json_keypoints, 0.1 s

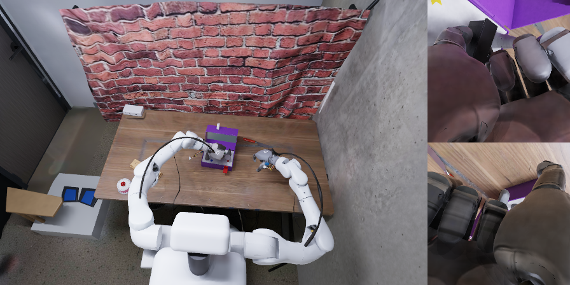R 522 -265 176, 0 0 -100, -98 -20 -1, 50, tips -65 -135 235, -61 -194 236, -28 -144 134, -8 -148 132, 10 -153 129. L 634 -30 107, 71 -10 -70, -12 -99 2, 11, tips -63 155 215, -63 175 216, -32 146 135, -10 144 129, 6 152 117. Camera -191 -40 1440, 56 3 -83, 8 -100 2
{"right": {"points": [521.2, -265.4, 296.5, 555.8, -257.7, 176.7, 487.7, -271.9, 176.3], "thumb": [-65.3, -134.6, 235.1], "index": [-61.3, -193.7, 235.8], "middle": [-28.4, -144.4, 133.8], "ring": [-8.1, -148.3, 132.2], "little": [10.3, -153.2, 129.4]}, "left": {"points": [549.0, -18.7, 190.5, 632.2, -45.6, 106.8, 635.8, -14.8, 106.2], "thumb": [-62.8, 155.1, 215.4], "index": [-63.2, 175.4, 216.3], "middle": [-32.4, 145.7, 134.6], "ring": [-10.2, 143.9, 129.1], "little": [5.9, 151.6, 117.1]}}

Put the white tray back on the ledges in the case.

{"right": {"points": [527.0, -261.2, 298.1, 581.6, -248.7, 178.2, 472.6, -271.4, 177.9], "thumb": [-69.5, -124.8, 234.8], "index": [-65.8, -206.2, 235.7]}, "left": {"points": [548.8, -18.9, 190.6, 630.4, -57.7, 107.0, 636.9, -2.5, 106.1], "thumb": [-63.9, 153.2, 216.2], "index": [-63.7, 176.5, 216.6], "middle": [-32.4, 145.7, 134.4], "ring": [-10.2, 143.9, 129.2]}}
